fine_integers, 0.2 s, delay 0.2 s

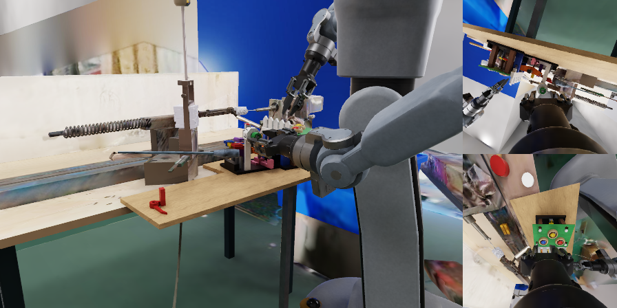R 270 -135 164, 31 41 -86, -82 57 -2, 39. L 275 97 127, 82 -57 0, 54 79 -30, 47. Camera -71 926 307, 44 -86 -25, -89 -45 0
27042,-13509,16374,-12242,23361,3123,3853,27515,9701,12685,2374,16012,-7082,4707

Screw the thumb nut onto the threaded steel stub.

27013,-13516,16368,-12249,23370,3143,3850,27482,9553,12510,-1828,16742,-10889,4798
